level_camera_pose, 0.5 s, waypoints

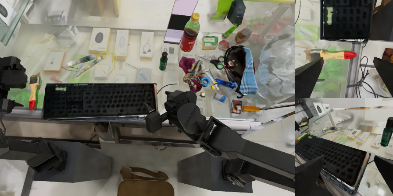R 37 653 228, -59 43 68, 80 24 55, 86. L -425 672 259, 18 98 0, 6 -1 -100, 86. Camera 785, 1 94 34, 100 -1 0
R509663307441543568580524555086 L394668315518598500506499400086

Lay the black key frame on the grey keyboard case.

done
